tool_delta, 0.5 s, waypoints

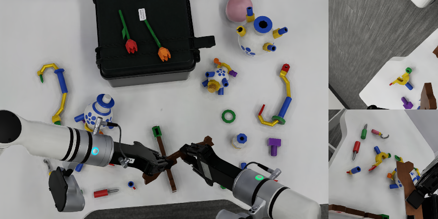R 50 814 131, -64 60 47, -27 -75 60, 23. L 3 815 117, 80 60 -6, -44 66 61, 7. Camera 977, 0 96 27, 100 0 0

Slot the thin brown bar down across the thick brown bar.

R500500490500500500510 L500501500500500500493
